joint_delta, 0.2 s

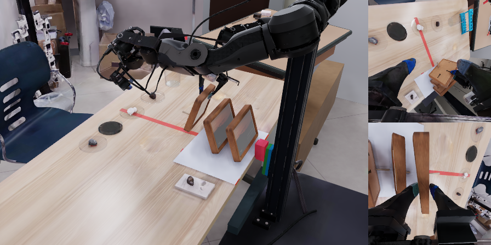R joints 43 30 -67 95 27 37 -59, 286 -14 151, 22 32 -92, 96 11 27, 22. L joints -67 -19 35 28 -73 -22 77, 449 107 235, 21 -60 -77, -34 -78 52, 94. Camera -191 1009 794, 40 -73 -56, -87 -48 2

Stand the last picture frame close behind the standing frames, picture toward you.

R564447470425627496402478 L500500500499500500500499
